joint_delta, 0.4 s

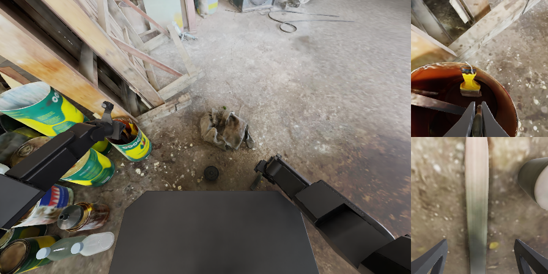R joints -10 20 32 -58 -64 -47 42, 416 -287 31, 0 -1 -100, -66 -75 1, 69. L joints 11 -49 -27 81 47 -1 -32, 572 398 268, 66 -11 -74, -22 -97 -5, 7. Torso joints 315. Base. Camera 217 26 785, 50 0 -86, 0 -100 0

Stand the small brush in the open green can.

R496495499522499513492501 L502519485461485493522493 B500500500
